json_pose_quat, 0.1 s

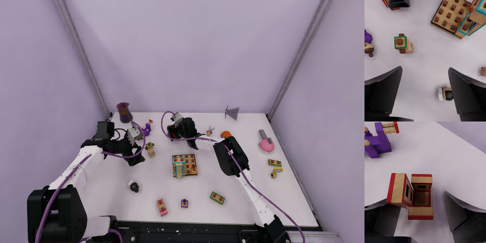R 568 92 36, 69 65 -31, 69 -72 2, 75. L 320 231 161, 46 -68 -58, -83 -55 -1, 85. Camera -126 16 825, 70 2 -71, 2 -100 -1
{"right": {"position": [0.568, 0.092, 0.036], "rotation": [0.210, -0.747, -0.309, -0.550], "gripper": 0.075}, "left": {"position": [0.320, 0.231, 0.161], "rotation": [0.214, 0.781, -0.422, 0.408], "gripper": 0.085}}

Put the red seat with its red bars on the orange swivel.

{"right": {"position": [0.561, 0.096, 0.028], "rotation": [0.211, -0.758, -0.308, -0.535], "gripper": 0.073}, "left": {"position": [0.320, 0.231, 0.162]}}
